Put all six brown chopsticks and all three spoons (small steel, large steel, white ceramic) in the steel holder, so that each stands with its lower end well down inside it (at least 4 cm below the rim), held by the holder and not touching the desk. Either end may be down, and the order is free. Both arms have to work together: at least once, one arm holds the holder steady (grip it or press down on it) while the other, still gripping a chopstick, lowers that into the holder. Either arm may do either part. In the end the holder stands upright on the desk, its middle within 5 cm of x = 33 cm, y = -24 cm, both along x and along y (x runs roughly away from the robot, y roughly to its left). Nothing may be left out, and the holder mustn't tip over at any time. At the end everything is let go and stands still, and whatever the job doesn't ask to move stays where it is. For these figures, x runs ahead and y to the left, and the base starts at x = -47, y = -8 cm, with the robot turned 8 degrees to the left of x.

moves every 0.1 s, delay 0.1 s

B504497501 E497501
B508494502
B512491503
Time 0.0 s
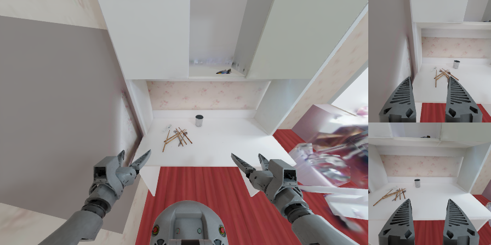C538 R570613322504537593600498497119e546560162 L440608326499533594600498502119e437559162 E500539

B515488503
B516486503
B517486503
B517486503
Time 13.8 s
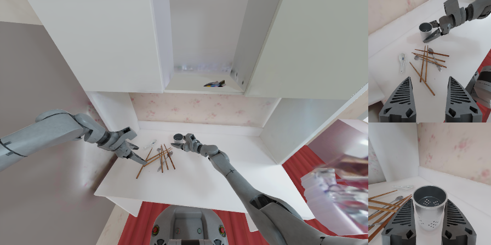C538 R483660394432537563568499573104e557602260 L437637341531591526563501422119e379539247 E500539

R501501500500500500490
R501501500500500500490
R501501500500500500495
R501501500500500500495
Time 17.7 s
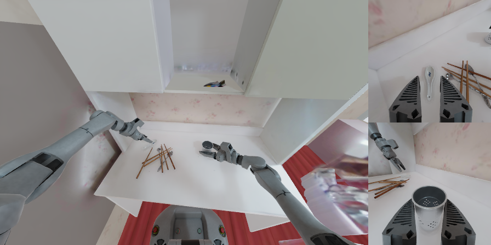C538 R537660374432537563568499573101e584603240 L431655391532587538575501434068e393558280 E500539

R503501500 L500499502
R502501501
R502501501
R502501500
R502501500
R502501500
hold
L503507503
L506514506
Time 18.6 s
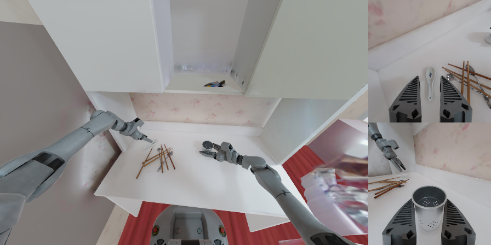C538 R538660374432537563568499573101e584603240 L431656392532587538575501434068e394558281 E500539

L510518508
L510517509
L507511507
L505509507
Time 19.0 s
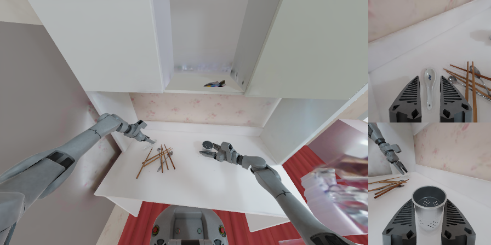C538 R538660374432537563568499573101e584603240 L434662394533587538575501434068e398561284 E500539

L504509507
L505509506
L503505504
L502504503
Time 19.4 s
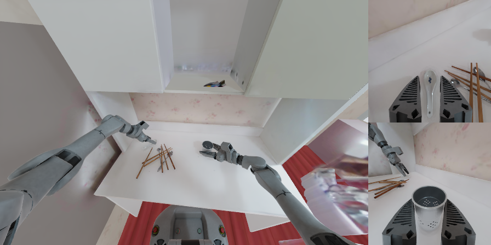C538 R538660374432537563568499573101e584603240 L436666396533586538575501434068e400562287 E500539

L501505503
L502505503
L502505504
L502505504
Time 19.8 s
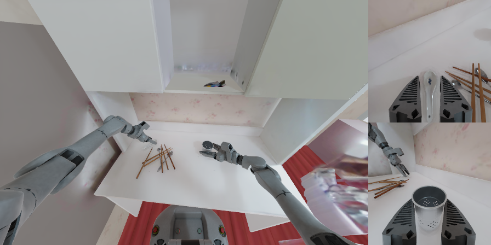C538 R538660374432537563568499573101e584603240 L436668397533586538575501434068e402562288 E500539

L502505504
L501503502
hold
hold
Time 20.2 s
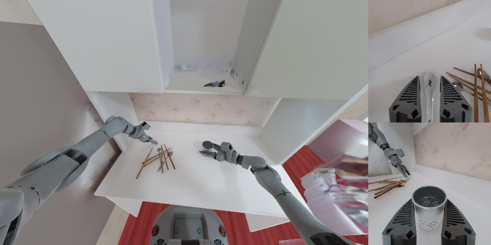C538 R538660374432537563568499573101e584603240 L437669398533586538575501434068e403563289 E500539

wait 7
L501501500500499500500
hold
L501502499
hold
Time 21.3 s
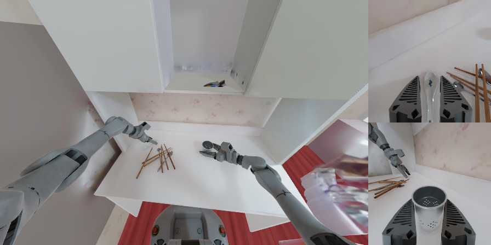C538 R538660374432537563568499573101e584603240 L437669398532587539575502434068e403563289 E500539

L500502500
L500502500
L500502501
L500502501
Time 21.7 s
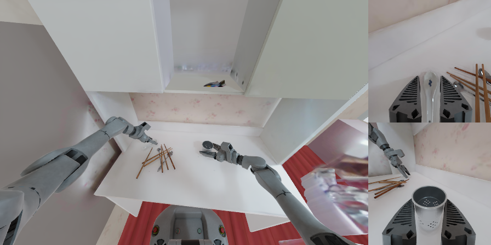C538 R538660374432537563568499573101e584603240 L437670398532587539576501434068e403563289 E500539

L500502500
L501502500
L500502500
L500502500
L500503500
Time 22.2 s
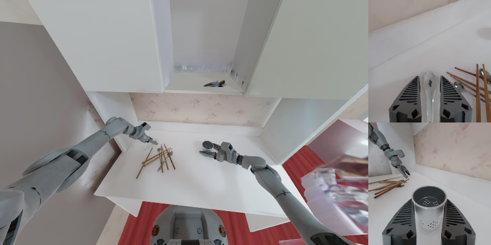C538 R538660374432537563568499573101e584603240 L437670399532586539576501435068e403563289 E500539

L500503500
L500503500
L500503500
L499503500
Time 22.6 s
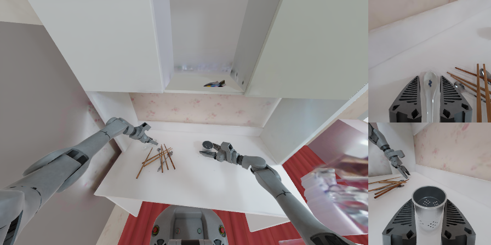C538 R538660374432537563568499573101e584603240 L437671399532586539576501435068e404564289 E500539

L500500500
hold
hold
hold
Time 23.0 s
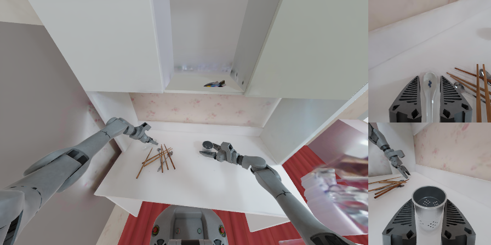C538 R538660374432537563568499573101e584603240 L438671399533586539575501434068e404564290 E500539

L499500500
L499499500
L499499500500500500493
L499499500500500500493
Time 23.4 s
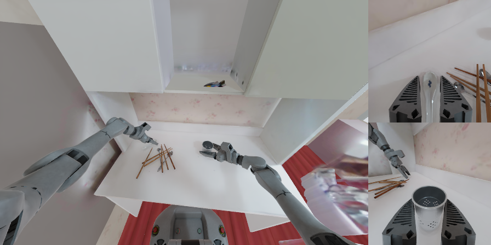C538 R538660374432537563568499573101e584603240 L438671399532586539576501435067e404564290 E500539

L499499500500500500486
L499499500500500500486
L499500500500500500486
L500500500500500500486
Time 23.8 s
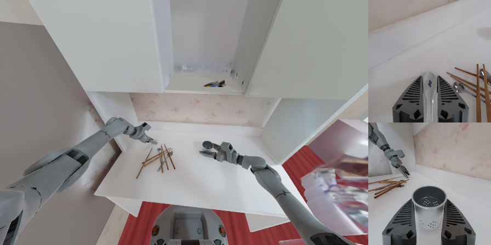C538 R538660374432537563568499573101e584603240 L437671399532586539576501435046e404564289 E500539

L500500500500500500486
L500500500500500500486
L500500500500500500493
L500500500500500500493
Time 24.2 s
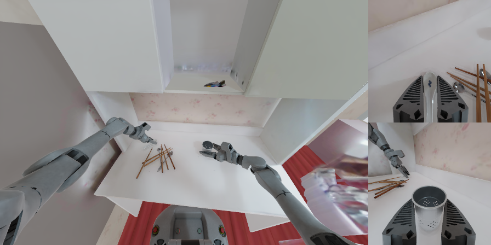C538 R538660374432537563568499573101e584603240 L437671399532586539576501435045e403563289 E500539

L500494500500500500493
L501488500
L503477499
L506469498
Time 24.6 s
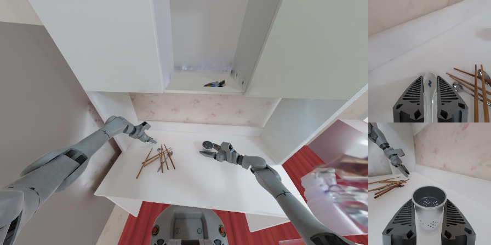C538 R538660374432537563568499573101e584603240 L437667399532587539575502434045e402563289 E500539

L508471498
L510477497
L507488498
L504495499
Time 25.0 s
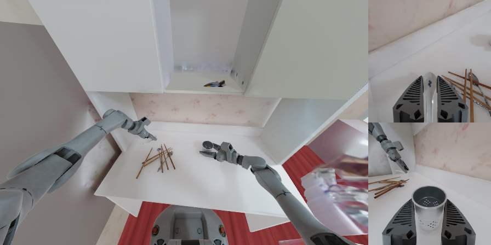C538 R538660374432537563568499573101e584603240 L440658398531587539575502434045e400560287 E500539

L503499500
L503499500
L503499500
L503499500
L502499500
hold
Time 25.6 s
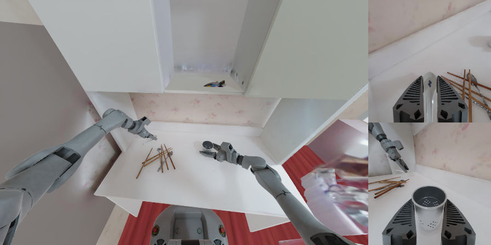C538 R538660374432537563568499573101e584603240 L440657398532587539575502434045e399560287 E500539

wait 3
L509496498502500498506
L518493497503501496500
L526493492504502495500
L530490492506502494500
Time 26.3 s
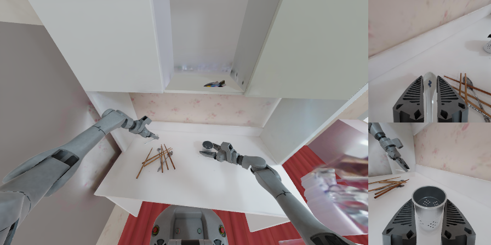C538 R538660374432537563568499573101e584603240 L446653398536583542575500434046e398562284 E500539

L532491490506502493500
L533493489505502493500
L534492490506503494500
L536490490506503494500
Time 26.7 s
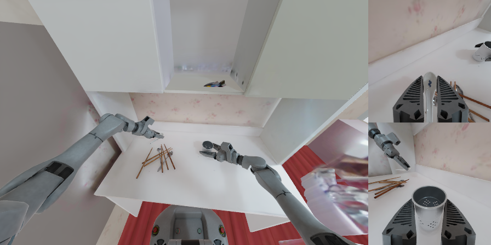C538 R538660374432537563568499573101e584603240 L458648395545576548574499433046e397567277 E500539

L537489490506502493500
L537489491506502493500
L536490490506503493500
L536489491506503493500
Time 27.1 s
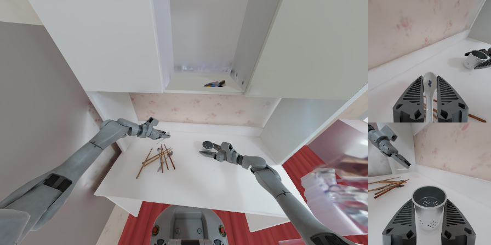C538 R538660374432537563568499573101e584603240 L471642392553567552572498430046e398573270 E500539

L536488492506502492500
L536487492507502492500e510519484
L536487492507502493500
L535488492506502493500
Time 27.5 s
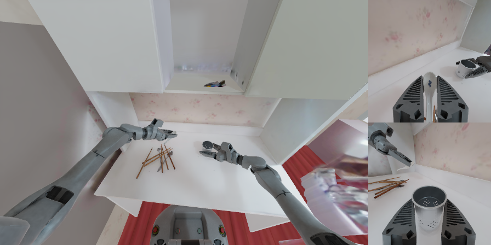C538 R538660374432537563568499573101e584603240 L485636389562555556569496428046e400579265 E500539

L533487493507502493500
L533487493507501494500
L533487493507501494500
L534487493507502493500
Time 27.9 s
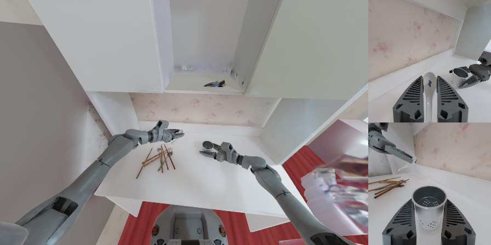C538 R538660374432537563568499573101e584603240 L499631386568544559567496426046e404585260 E500539

L534487493507502493500
L534487493507502494500
L534488493506502494500
L533487493506501493500
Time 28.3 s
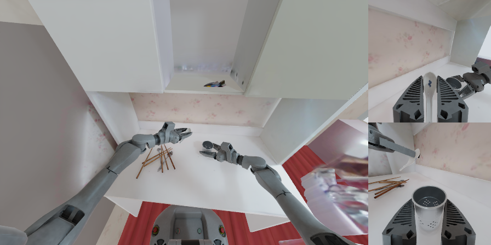C538 R538660374432537563568499573101e584603240 L513624383574531560564496423046e409590257 E500539

L532487494507501493500
L533487493507502493500
L533487493507502493500
L533487494507501494500
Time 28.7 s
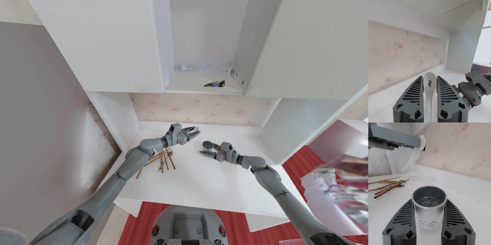C538 R538660374432537563568499573101e584603240 L526618380578518560562497421046e415594256 E500539

L533487494507501494500
L534487494507502493500
L535489494507502493500e527511501
L535490494507501493500e529511502
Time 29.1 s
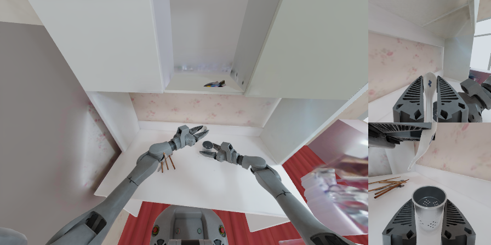C538 R538660374432537563568499573101e584603240 L539614378580505560560498420046e423598257 E500539

L535499493506501493500
L532509496506501494500
L519521500504501497500
L509529501
